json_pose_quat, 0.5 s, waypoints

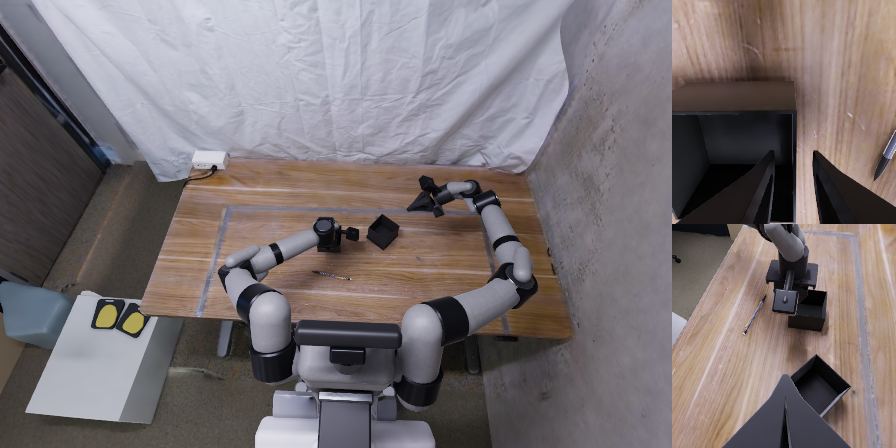R 488 -195 264, -13 84 -53, 99 16 0, 0. L 462 72 52, 0 -1 -100, -100 2 0, 26. Camera -160 8 1196, 53 3 -85, 4 -100 -1
{"right": {"position": [0.488, -0.195, 0.264], "rotation": [0.368, -0.569, -0.665, -0.313], "gripper": 0.000}, "left": {"position": [0.462, 0.072, 0.052], "rotation": [0.001, 0.701, -0.713, 0.005], "gripper": 0.026}}

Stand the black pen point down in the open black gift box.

{"right": {"position": [0.489, -0.195, 0.263]}, "left": {"position": [0.451, 0.068, 0.076], "rotation": [0.004, 0.687, -0.727, 0.002], "gripper": 0.038}}
